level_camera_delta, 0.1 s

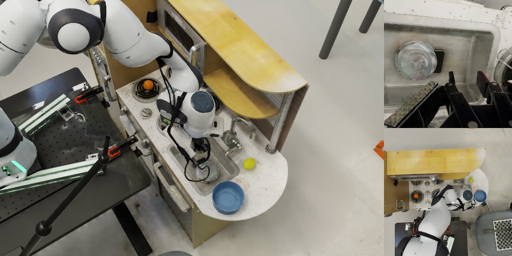R 2 1230 714, -9 98 16, -64 -17 75, 37. Camera 1363, 0 84 54, 100 0 0

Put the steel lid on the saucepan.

R525521479490533497501
